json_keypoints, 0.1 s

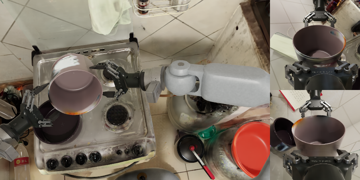R 469 137 292, 26 91 -32, 59 12 80, 102. L 439 264 290, 65 -68 -33, -58 -17 -80, 102. Camera 153 46 1030, 33 -5 -94, -16 -99 0
{"right": {"points": [438.0, 27.5, 330.4, 433.1, 129.6, 243.0, 504.8, 143.9, 340.4]}, "left": {"points": [359.9, 345.8, 330.0, 403.2, 253.7, 241.9, 473.9, 274.8, 338.8]}}

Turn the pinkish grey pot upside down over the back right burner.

{"right": {"points": [428.3, 23.0, 332.7, 424.8, 127.5, 248.1, 491.2, 140.8, 349.3]}, "left": {"points": [358.6, 322.8, 332.4, 402.9, 228.4, 247.2, 467.8, 245.8, 348.8]}}
